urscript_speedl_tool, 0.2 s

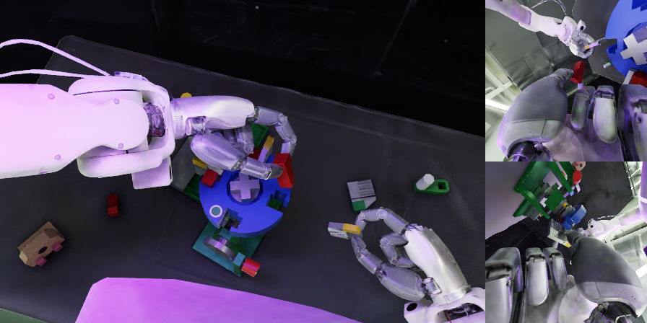R 174 628 149, -88 31 36, -37 4 -93, 6, tips -39 -86 193, -36 -98 193, -21 -75 99, -2 -79 92, 15 -87 82. L 51 495 212, 72 47 -50, 37 36 86, 20, tips -44 82 195, -43 112 197, -20 75 102, 0 77 96, 19 83 84. Camera 796, 0 92 40, 100 0 0

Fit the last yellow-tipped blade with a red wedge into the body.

speedl(in_tool([-0.035, 0.019, 0.035, 0.06, -0.33, 0.12]), a=5) # right
rq_move(255) # right
set_thumb([0.000, 0.000, 0.000]) # right
set_index([0.000, 0.000, 0.000]) # right
set_middle([0.000, 0.000, 0.000]) # right
set_ring([0.000, 0.000, 0.000]) # right
set_little([0.000, 0.000, 0.000]) # right
speedl(in_tool([0.013, 0.002, 0.015, -0.13, 0.29, 0.18]), a=5) # left
rq_move(255) # left
set_thumb([0.000, 0.000, 0.000]) # left
set_index([0.000, 0.000, 0.000]) # left
set_middle([0.000, 0.000, 0.000]) # left
set_ring([0.000, 0.000, 0.000]) # left
set_little([0.000, 0.000, 0.000]) # left
